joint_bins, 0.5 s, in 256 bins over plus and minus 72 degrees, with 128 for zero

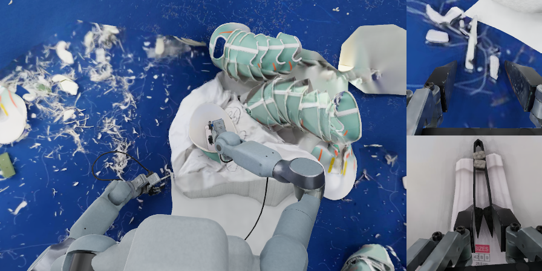R joints -6 67 -73 67 98 -22 28, 550 -56 66, 39 17 -91, 38 -93 -1, 19. L joints 75 -54 -4 -85 -1 20 28, 318 178 12, 33 -42 -85, -79 -61 0, 50. Camera 73 -33 1529, 31 2 -95, 8 -100 1

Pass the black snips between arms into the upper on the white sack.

128 128 128 128 129 128 129 92 128 128 128 128 128 128 128 20
